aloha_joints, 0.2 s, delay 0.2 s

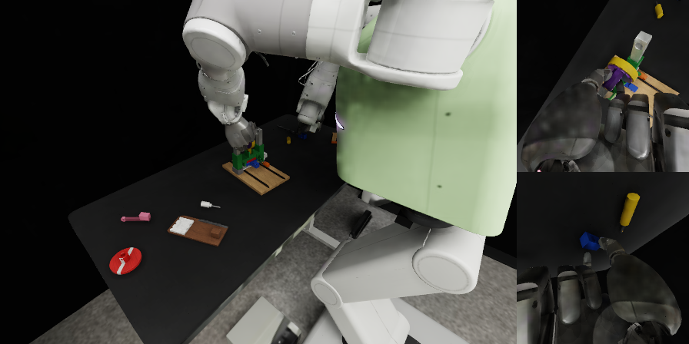R joints 102 -4 -94 70 62 -50 -16, 473 -378 36, 29 -5 -96, 18 98 0, 32, tips -47 -76 198, -44 -115 198, -24 -79 96, -4 -83 91, 16 -88 80. L joints 108 -20 -46 72 90 -38 -32, 500 34 151, 40 -76 -51, -71 9 -70, 17, tips -42 81 194, -42 107 195, -25 76 99, -5 79 94, 14 82 85. Camera -67 610 564, 53 -62 -57, -76 -65 0
[1.882, -0.345, -0.797, 1.264, 1.567, -0.663, -0.560, 0.18, -0.042, 0.081, 0.194, -0.042, 0.107, 0.195, -0.025, 0.076, 0.099, -0.005, 0.079, 0.094, 0.014, 0.082, 0.085, 1.782, -0.077, -1.635, 1.224, 1.078, -0.881, -0.276, 0.33, -0.047, -0.076, 0.198, -0.044, -0.115, 0.198, -0.024, -0.079, 0.096, -0.004, -0.083, 0.091, 0.016, -0.088, 0.080]

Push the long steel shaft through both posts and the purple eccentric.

[1.882, -0.345, -0.797, 1.264, 1.567, -0.663, -0.560, 0.00, -0.042, 0.081, 0.194, -0.042, 0.108, 0.195, -0.025, 0.076, 0.099, -0.005, 0.079, 0.094, 0.014, 0.082, 0.085, 1.877, -0.054, -1.664, 1.338, 1.132, -0.876, -0.235, 0.36, -0.047, -0.076, 0.197, -0.044, -0.115, 0.198, -0.024, -0.079, 0.096, -0.004, -0.083, 0.091, 0.016, -0.088, 0.080]
